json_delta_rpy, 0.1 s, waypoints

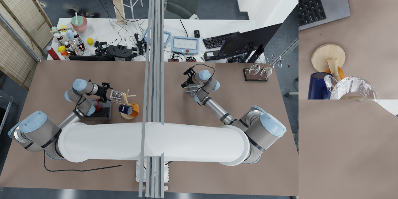R 690 -282 118, 27 36 -89, 71 -70 -6, 88. L 472 322 304, 19 -49 -85, 95 -14 29, 88. Camera -171 -4 1634, 41 2 -91, 2 -100 -1

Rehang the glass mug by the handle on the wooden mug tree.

{"right": {"position": {"x": -0.8, "y": 0.6, "z": 0.9}, "rotation": {"roll": 0.5, "pitch": -0.5, "yaw": 0.0}}, "left": {"position": {"x": 4.4, "y": -15.9, "z": -26.0}, "rotation": {"roll": -0.1, "pitch": 0.0, "yaw": -0.1}}}
